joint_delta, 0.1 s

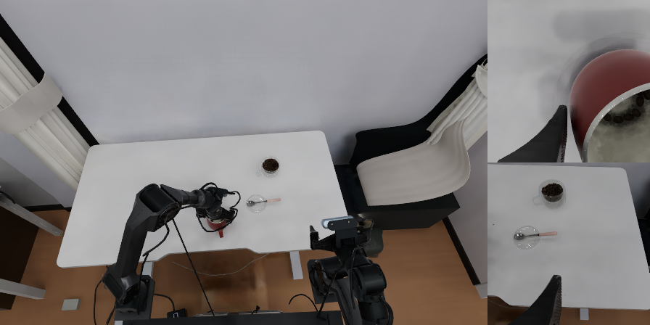R joints 5 2 -26 -3 67 3, 103 -305 343, 76 3 -64, 6 -100 1, 100. L joints -43 129 -65 16 25 -44, 276 51 60, 12 -3 -99, -27 -96 -1, 91. Camera -163 -49 1139, 54 -2 -84, -7 -100 -2

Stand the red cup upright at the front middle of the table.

R525520537558427536500 L500501500500498505508
